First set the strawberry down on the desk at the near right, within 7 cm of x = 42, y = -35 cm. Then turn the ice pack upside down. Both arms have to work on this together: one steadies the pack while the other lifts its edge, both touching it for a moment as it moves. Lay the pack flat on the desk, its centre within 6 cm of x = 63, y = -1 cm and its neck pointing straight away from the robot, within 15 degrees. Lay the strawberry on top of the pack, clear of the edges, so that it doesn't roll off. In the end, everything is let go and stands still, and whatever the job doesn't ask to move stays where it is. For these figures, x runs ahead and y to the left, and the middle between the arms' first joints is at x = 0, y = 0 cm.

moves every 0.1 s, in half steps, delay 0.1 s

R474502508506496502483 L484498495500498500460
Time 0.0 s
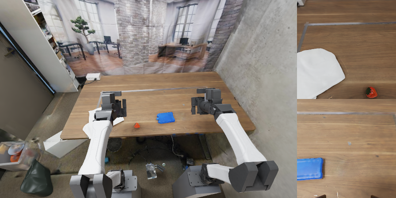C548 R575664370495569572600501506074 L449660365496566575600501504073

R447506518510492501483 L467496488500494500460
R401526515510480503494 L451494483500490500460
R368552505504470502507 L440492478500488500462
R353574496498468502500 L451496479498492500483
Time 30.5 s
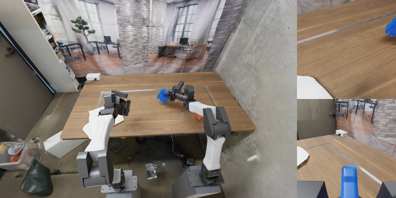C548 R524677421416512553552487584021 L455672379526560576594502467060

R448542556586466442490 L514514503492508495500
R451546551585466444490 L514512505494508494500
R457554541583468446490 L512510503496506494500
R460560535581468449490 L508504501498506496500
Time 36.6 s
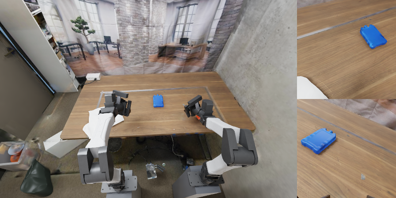C548 R577690392469545584591487540061 L457673379531561573593498463060

R630578437451574523500
R593574450461554517500
R569568459469540512500
R538554473478524507500
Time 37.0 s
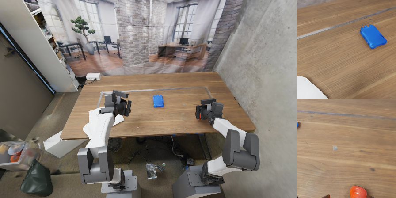C548 R594697385490557582599500512061 L457673379531561573593498463060

R523546482482514505500
R513544487486510503500
R511542489486508503500
R513542489486508501500
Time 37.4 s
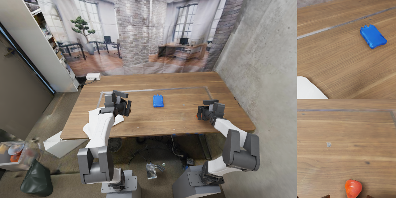C548 R595697384492558581600502508061 L457673379531561573593498463060

R513542489486506501500
R511536491488506501500
R508522493492504501500
R504510496
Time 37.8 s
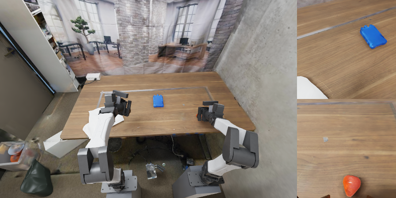C548 R596702383494562578600503505061 L457673379531561573593498463060

hold
hold
hold
R504504528504500500500
R510508555508500497500
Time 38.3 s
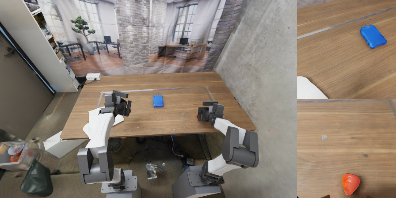C548 R597703383494563577600503505061 L457673379531561573593498463060

R511516573510500497500
R512504587516500495500
R509492580522498495500
R506490566522498495500
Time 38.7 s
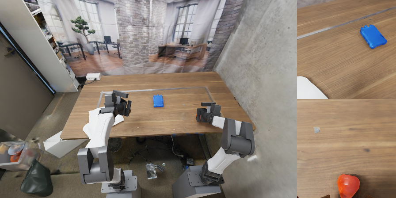C548 R598713387494568573600505503061 L457673379531561573593498463060

R499494550518498497500
R497500540514498497500
R496492536514496497500
R494486534514496497500
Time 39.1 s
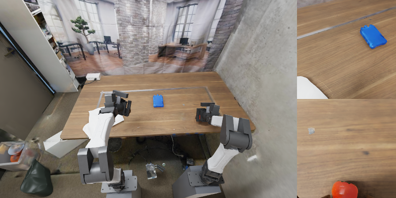C548 R599716389495567574600505503060 L457673379531561573593498463060

R494486530514496497500
R494486528512496497500
R494486528512496497500
R492486527512496497500
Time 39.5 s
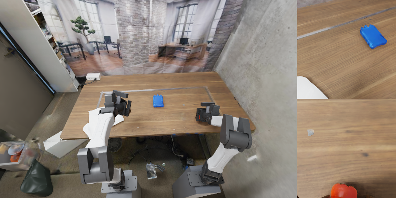C548 R599716390495566575600504502060 L457673379531561573593498463060

R492486525510496497500
R493486518508496497500
R495486514506496500500
R497486512506498500500
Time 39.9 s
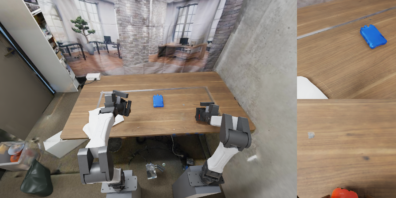C548 R599716392495564577600503503060 L457673379531561573593498463060

R499488510
R499490508
R498492506
R498494504
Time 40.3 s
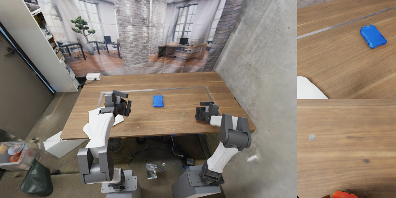C548 R599715393495563578600503504060 L457673379531561573593498463060

R498496502
hold
hold
hold
R498498496498500500460
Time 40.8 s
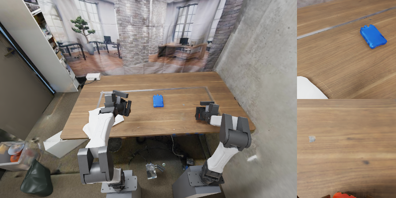C548 R599714393495563578600503504060 L457673379531561573593498463060

R497496492496500500460
R498466496496502500460
R496438500494504500464
R473400516498504500464
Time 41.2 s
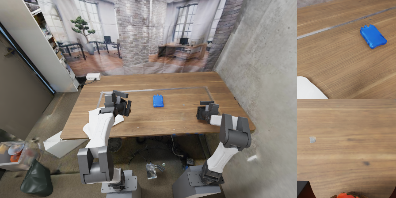C548 R598712395495563577600503504037 L457673379531561573593498463060

R452372525502502500464
R408398538502496500490
R381440544496492500490
R362490541488490499490
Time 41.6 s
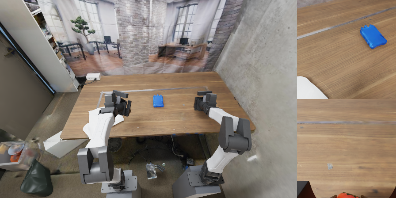C548 R584691406489555583599502512037 L457673379531561573593498463060

R362522541482490499490
R371546543478492497490
R379548542478494495490
R379540546480492493490
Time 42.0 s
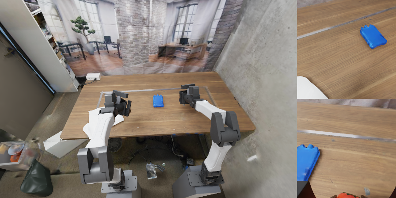C548 R556691418478556580597503524037 L457673379531561573593498463060

R377532548482492493490
R377530548484490493490
R379534546482490493490
R389542547486492493490
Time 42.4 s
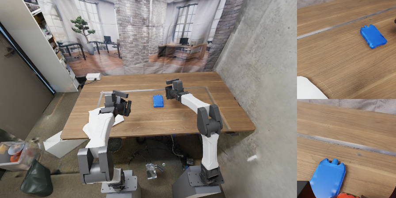C548 R530689431469556577594503535037 L457673379531561573593498463060

R395548551489492493490
R439580524485498491490
R478606501481502489490
R515614483477506487490
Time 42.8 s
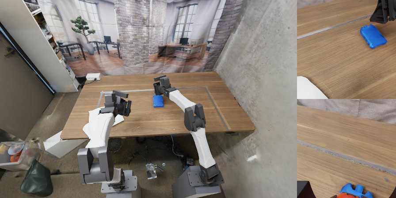C548 R512693439463554576591503542037 L457673379531561573593498463060

R527602484481508489490
R531586484483508489490
R531580486485508491490
R528562492489508493490
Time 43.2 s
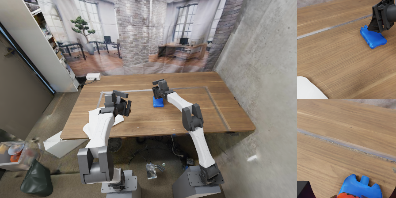C548 R512702437464559573591504542037 L457673379531561573593498463060

R528556494489508493490
R526550496491508493490
R526548496491508493490
R526546496491508493490
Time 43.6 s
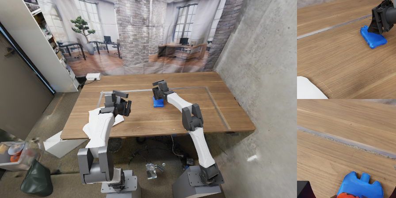C548 R513703437465560572591504541037 L457673379531561573593498463060

R526544496492508495490
R522540495494506494490
R516532495494504496490
R512514499
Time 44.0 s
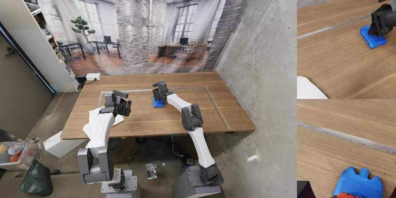C548 R514708436468563571592502539037 L457673379531561573593498463060

R506498504
R506496504
R506496504
R506498504
R504498502
hold
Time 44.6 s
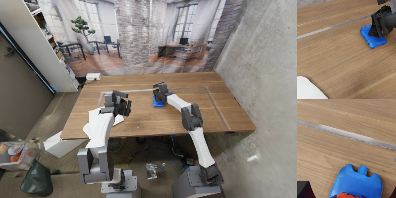C548 R515709436469563571592503539037 L457673379531561573593498463060

hold
hold
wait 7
R498498498500500500526
R498498498500500500526
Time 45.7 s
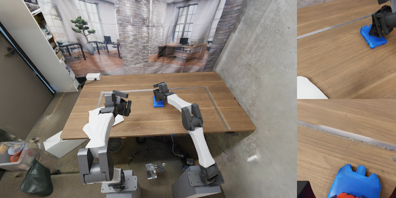C548 R516709436469563571592503538038 L457673379531561573593498463060

R498496498500500500525
R498496498500500500506
R500496496498500498500
R501496492
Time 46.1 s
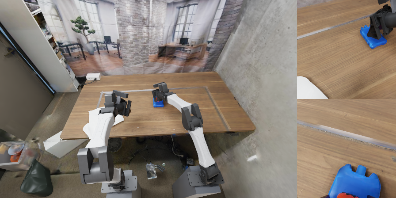C548 R516709436469563571592503538063 L457673379531561573593498463060

R505452488
R507408486502500500500
R511354479508500503500
R509296479519500509500
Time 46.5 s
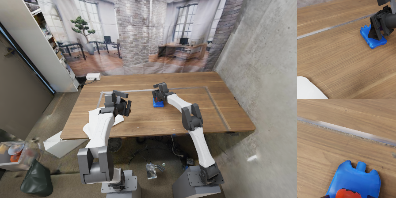C548 R517709434470567568592502538063 L457673379531561573593498463060

R521300449518500507500
R533334418514500505500
R536400409504500502500
R531458428498500498500
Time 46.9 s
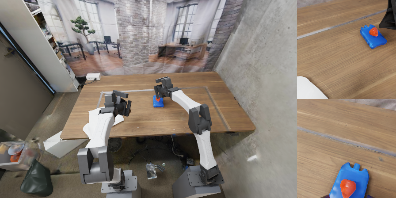C548 R521685424469562572592502538063 L457673379531561573593498463060

R516486465
R509490481
R503472492
R502466496506500502500
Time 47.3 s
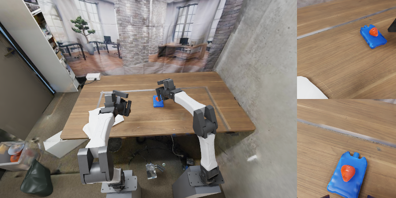C548 R523688420470565570592502538063 L457673379531561573593498463060

R502466496506500502500
R502466496506500502500
R502468496506500502500
R502470496
R502478498
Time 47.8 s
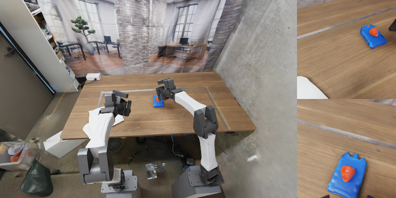C548 R523685419469563571592502538063 L457673379531561573593498463060

R502490498
R500504500
R500508500
R500508500
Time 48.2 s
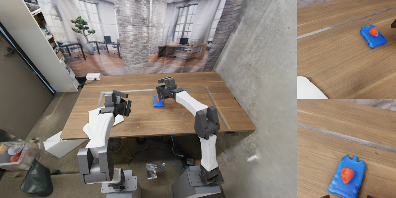C548 R523682419469562572593502538063 L457673379531561573593498463060

R500508500
R500508500
R500508500
R500508500
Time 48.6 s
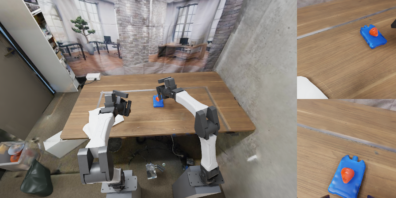C548 R523682419469562572593502538063 L457673379531561573593498463060

R500508500
R500508500
R500506500
R500504500
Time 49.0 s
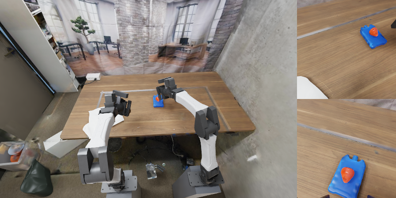C548 R523683419469563572593502538063 L457673379531561573593498463060

R498504500
hold
hold
hold
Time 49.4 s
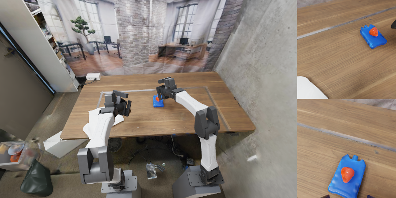C548 R523683419469563572593502538063 L457673379531561573593498463060

done
